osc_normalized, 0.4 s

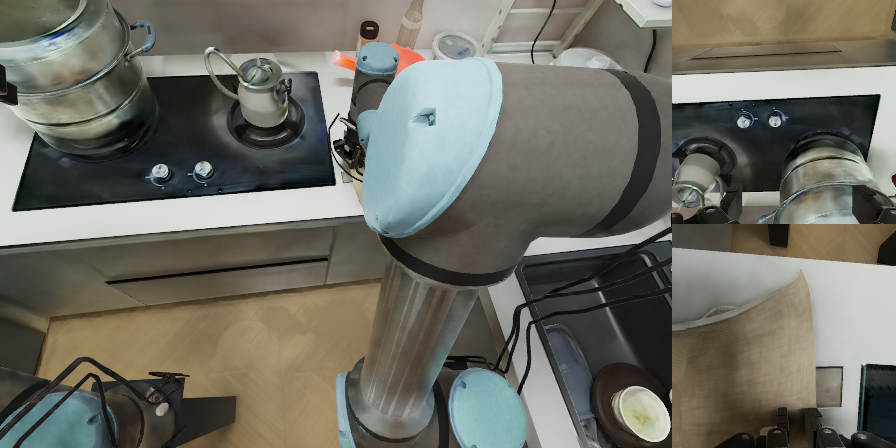R 569 -171 24, 0 0 -100, -15 99 0, 18. L 367 347 424, 47 1 -88, -3 100 0, 87. Camera 42 -28 745, 44 -10 -89, -6 -99 8

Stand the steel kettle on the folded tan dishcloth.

[0.013, 0.041, 0.254, -0.005, -0.032, 0.014, 0.33, 0.000, 0.000, 0.000, 0.000, 0.000, 0.000, -1.00]
